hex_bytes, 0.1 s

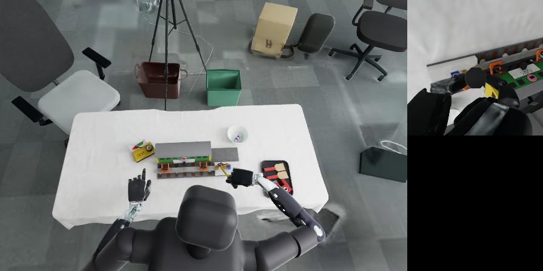R 144 1046 305, -38 86 33, -92 -39 -6, 19, tips 17 20 127, 21 70 146, 6 39 86, -11 34 83, -29 33 81. L -252 1035 325, -7 55 83, -16 -83 53, 56, tips -35 -3 127, -37 80 145, -11 34 85, 6 36 82, 22 39 80. Camera 1197, 1 89 46, 100 -2 0

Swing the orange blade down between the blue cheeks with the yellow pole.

8027DE8098087FD7FCFFF80080080080080080080080080080080080080080080080080080080080080061F800800800800800800800800800800800800800800800
